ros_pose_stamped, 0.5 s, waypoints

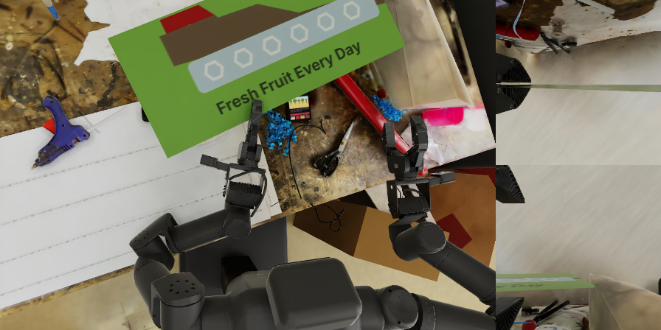R 461 -329 287, 99 10 3, 3 0 -100, 106. L 489 39 206, 99 -16 -2, 2 0 100, 4. Camera 299 200 1066, 3 -16 -99, 0 -99 16
right_pose: {position: {x: 0.4608, y: -0.3295, z: 0.2872}, orientation: {x: -0.518, y: 0.467, z: -0.482, w: 0.531}}
right_gripper: {position: 0.1060}
left_pose: {position: {x: 0.4895, y: 0.0385, z: 0.2059}, orientation: {x: 0.542, y: 0.463, z: 0.455, w: 0.534}}
left_gripper: {position: 0.0042}

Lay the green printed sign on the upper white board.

right_pose: {position: {x: 0.4584, y: -0.3501, z: 0.2837}, orientation: {x: -0.516, y: 0.477, z: -0.483, w: 0.522}}
right_gripper: {position: 0.1063}
left_pose: {position: {x: 0.4897, y: 0.0387, z: 0.2059}, orientation: {x: 0.543, y: 0.463, z: 0.455, w: 0.533}}
left_gripper: {position: 0.0000}
